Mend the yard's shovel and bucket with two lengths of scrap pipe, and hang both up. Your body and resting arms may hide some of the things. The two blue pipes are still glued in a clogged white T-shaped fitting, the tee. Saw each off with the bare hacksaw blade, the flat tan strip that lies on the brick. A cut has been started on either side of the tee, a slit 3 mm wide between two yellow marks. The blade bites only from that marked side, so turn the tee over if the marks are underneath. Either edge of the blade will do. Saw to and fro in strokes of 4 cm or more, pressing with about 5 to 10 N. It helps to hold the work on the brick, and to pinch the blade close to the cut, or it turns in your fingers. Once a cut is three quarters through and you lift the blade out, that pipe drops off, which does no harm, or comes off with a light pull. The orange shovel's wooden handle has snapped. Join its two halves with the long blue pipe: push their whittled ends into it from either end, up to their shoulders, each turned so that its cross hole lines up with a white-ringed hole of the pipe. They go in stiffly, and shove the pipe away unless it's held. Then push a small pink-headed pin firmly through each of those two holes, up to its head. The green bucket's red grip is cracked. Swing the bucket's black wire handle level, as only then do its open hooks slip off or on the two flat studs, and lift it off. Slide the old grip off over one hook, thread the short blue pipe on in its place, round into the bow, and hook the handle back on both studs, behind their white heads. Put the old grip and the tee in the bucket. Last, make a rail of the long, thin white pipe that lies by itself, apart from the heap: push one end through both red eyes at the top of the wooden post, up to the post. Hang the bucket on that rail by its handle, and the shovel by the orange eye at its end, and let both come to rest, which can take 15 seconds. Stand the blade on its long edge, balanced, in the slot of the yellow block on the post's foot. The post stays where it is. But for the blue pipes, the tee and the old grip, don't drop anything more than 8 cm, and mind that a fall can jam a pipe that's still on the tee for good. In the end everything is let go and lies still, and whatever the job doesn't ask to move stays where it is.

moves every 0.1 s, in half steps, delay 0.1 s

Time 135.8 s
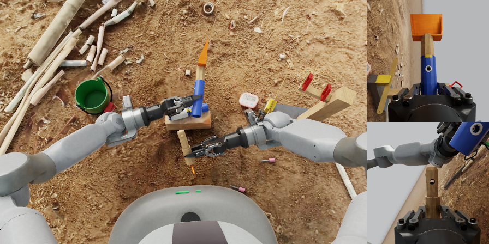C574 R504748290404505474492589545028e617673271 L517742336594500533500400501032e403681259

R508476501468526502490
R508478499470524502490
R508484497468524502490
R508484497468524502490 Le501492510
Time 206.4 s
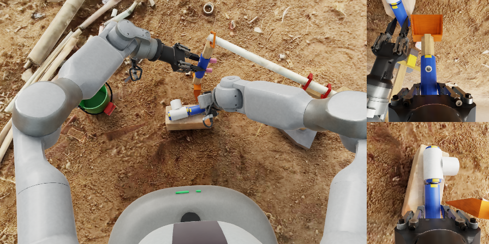C574 R519790342476596514475480595032e597658291 L520743364583556499493512599032e429655292

R531468490504498500490
R524448472506498500490
R517438461508496503490
R510458471504496502490
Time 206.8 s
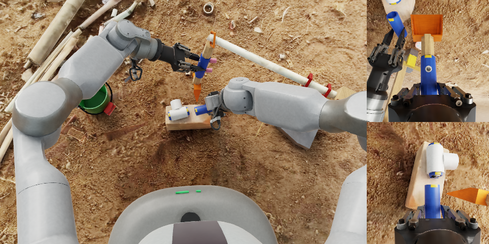C574 R525781339476595518474476593032e605653289 L520743364583556499493512599032e429655292

R518462469516492503490
R527454466530486504490
R521470460518490503490
R523472460518492503490 L520500500504502494490
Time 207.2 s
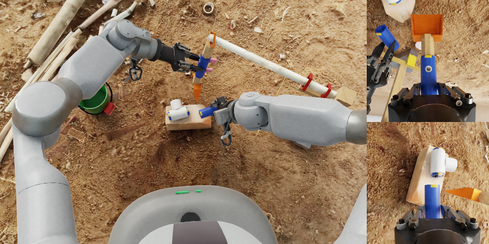C574 R529774332472592528468463588032e616648283 L520743364583556499493512599032e429656291

R529456466530488504490 L538502497509502489490
R527472462518492503490 L533506494505500490490
R525472462518492503490 L537508489504502494490
R527458464530488502490 L553502488509506493490
